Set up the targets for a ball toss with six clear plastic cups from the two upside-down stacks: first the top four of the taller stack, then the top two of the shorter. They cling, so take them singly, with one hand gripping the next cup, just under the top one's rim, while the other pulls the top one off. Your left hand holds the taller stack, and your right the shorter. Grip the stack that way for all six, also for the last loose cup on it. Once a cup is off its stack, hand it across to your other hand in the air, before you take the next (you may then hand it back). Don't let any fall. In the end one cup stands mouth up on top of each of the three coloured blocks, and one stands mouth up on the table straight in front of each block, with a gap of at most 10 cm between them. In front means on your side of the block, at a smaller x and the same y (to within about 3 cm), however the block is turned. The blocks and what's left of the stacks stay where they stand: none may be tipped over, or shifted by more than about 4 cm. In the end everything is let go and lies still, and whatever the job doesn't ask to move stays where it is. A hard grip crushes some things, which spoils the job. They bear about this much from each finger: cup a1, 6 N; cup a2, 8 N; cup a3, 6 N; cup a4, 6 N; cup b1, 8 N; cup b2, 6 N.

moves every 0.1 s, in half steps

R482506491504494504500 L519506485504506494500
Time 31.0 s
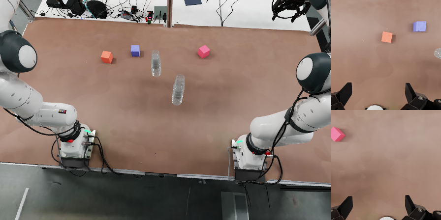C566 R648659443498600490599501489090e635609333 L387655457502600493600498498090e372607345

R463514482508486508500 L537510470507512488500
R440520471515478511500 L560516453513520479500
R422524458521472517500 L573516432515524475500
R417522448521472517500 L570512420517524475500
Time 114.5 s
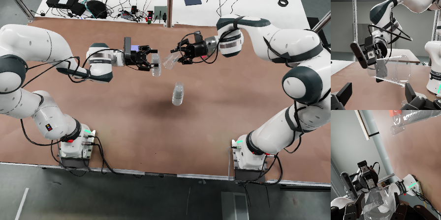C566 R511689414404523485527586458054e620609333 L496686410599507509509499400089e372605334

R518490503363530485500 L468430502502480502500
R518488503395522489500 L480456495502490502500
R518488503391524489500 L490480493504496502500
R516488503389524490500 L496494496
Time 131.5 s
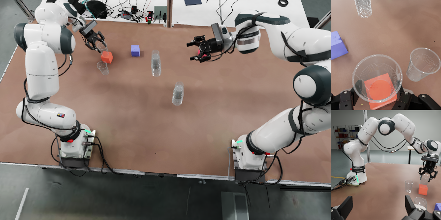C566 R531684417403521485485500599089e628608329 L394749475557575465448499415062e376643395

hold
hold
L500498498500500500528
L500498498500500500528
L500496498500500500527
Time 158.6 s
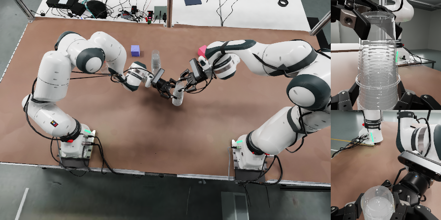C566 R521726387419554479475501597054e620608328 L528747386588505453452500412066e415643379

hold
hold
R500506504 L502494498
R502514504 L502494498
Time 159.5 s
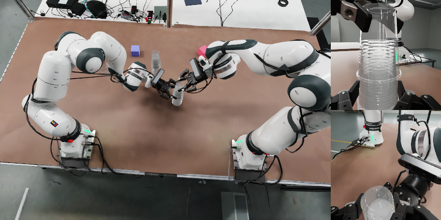C566 R520725387418553478475501597054e621608328 L527748386588505453453500412067e415643379

R500510504 L502496498
R500506504 L502496498
R498502504
R498500504
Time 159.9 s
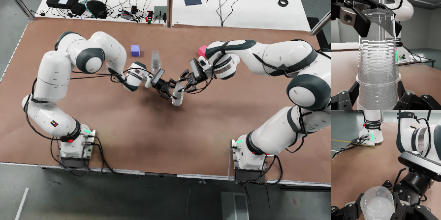C566 R521726387419554478475501597054e620608328 L528747386588505452452501412067e415643379

R498500504
R498500504
R496500504
R496498502
R496498502
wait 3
L500504500498500502500
L500506500
L500506500
L500506500
L500506500
L500506500
L500506500
L500506500
L500506500
L500506500
L500504500
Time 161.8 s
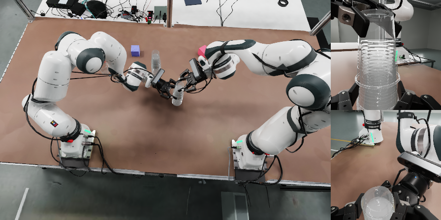C566 R520726387419554478475501597054e620608328 L528748386588505452452500412067e415644379

L502504500
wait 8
L500504502
L500506502
L500506502
L500506502
L498506500
L498506500
L498506500
L498506500
L498506500
L498506500
L498504502
L498504502
L498504502
L498504502
L498504502
L498506502
L500508502
L500506502
L500506502
L500506502
L500506502
L500506502
L500506500
L500506502
L500506502
L500506502
L500506502
L500506502
L500506502
L500506502
R504492498 L500502502
R508484494500502502500 L500498502
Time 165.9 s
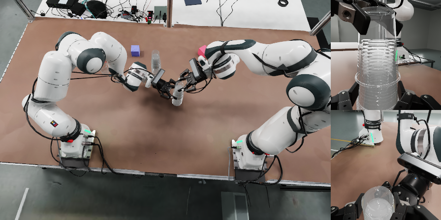C566 R520725388418554479475500597054e620608328 L528748386588505452452499412067e415644379

R512476491502502504500
R517472487
R521470485502502504500
R523470483500504504500
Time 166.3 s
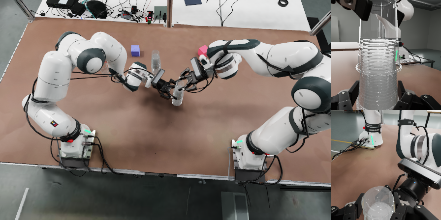C566 R521721387417552480475498597054e623607325 L528748386588505452452499412067e415644379

R521472485500504504500
R519474489500504504500
R516472491500502504500 Le507498490
R514470493500502506500 Le509496490
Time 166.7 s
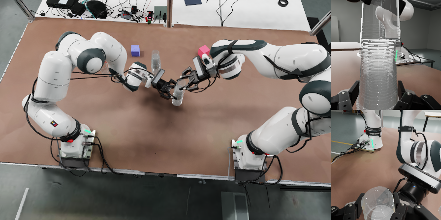C566 R522717386416551481475495597054e627606322 L528748386587505452452499412067e415644379

R512466495502502506500
R512464495502502506500
R512462497502502508500
R512464497502502506500
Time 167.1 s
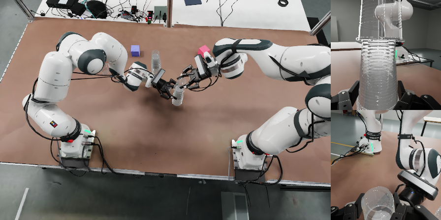C566 R522711385414549483476492597054e630606319 L528748386587506451451500413067e416644378

R512470497502502506500
R512480497
R510484498
R510486499500502504500
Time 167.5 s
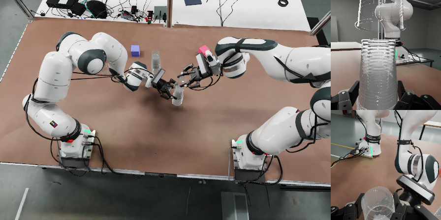C566 R522707385413547484476490597054e633606316 L528748386587506451451500413067e416644378

R510486499 Le513496485
R510484499 Le513496483
R510484499500502504500
R510488499
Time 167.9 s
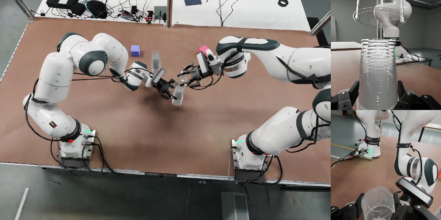C566 R522705385413546484476488596054e634606315 L528748386586506450450500413067e417644377

R510494499
R510498499
R510502499
R510502499
R510502499
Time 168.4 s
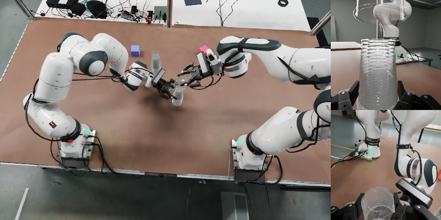C566 R522704385413546484477488596054e634606315 L528748386586506450450500414067e418644377

R510500501
R506500500
R504498500
hold
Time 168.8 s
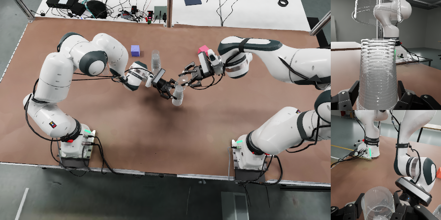C566 R523705385412546485478488597054e635606314 L528748386586506450450500414067e418644377

hold
hold
hold
hold
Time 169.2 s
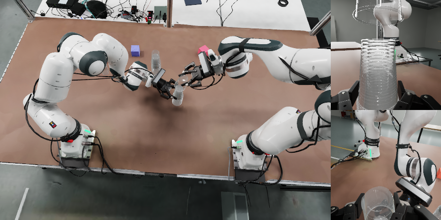C566 R523704385412545485477489597054e635606314 L528748386586506450450500414067e418644377

hold
hold
R490484508500500502500 L498498502498494500523
R483468515500500506500 L498498502498494500523
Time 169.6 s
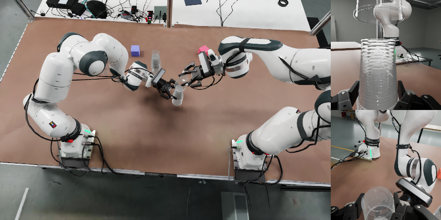C566 R523704385412545484477489597054e635606314 L528749386586507450450500413073e418644377

R462464536499502514500 L498498502498494500523
R443466555497502520500 L500490500498496496509
R441480559499502518500 L506480500498496494500
R431498572499502518500 L490468508498498494500
